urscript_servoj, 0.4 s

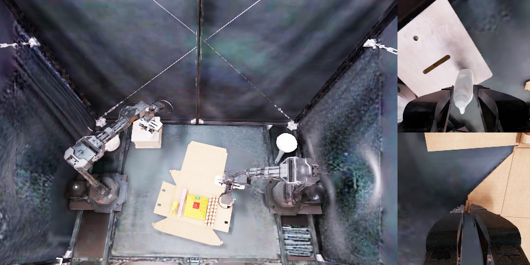R joints -9 7 35 1 55 -86, 49 -182 22, -3 -13 -99, 21 97 -13, 4. L joints 55 6 7 0 80 -5, 299 256 164, -3 3 -100, -52 -86 -1, 25. Camera -224 7 1250, 43 -1 -90, 1 -100 2
servoj([-0.1493, 0.1161, 0.6094, 0.0088, 0.9540, -1.4976]) # right
rq_move(240) # right
servoj([0.9527, 0.1000, 0.1196, 0.0001, 1.3877, -0.0901]) # left
rq_move(162) # left

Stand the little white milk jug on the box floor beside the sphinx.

servoj([-0.1611, 0.3255, 0.3469, 0.0176, 1.3065, -1.5285]) # right
rq_move(255) # right
servoj([0.6388, -0.0454, 0.2355, -0.0038, 1.3761, -0.4913]) # left
rq_move(255) # left
